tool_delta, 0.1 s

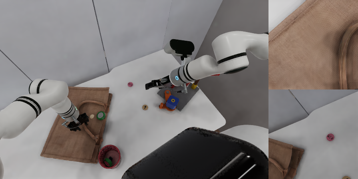R 85 544 334, -42 87 28, 90 35 25, 59. L -239 687 214, 0 100 0, 74 0 67, 31. Camera 776, 0 86 51, 100 0 0

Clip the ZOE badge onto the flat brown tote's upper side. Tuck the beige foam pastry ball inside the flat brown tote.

R500500500500500500499 L500496462500500500502
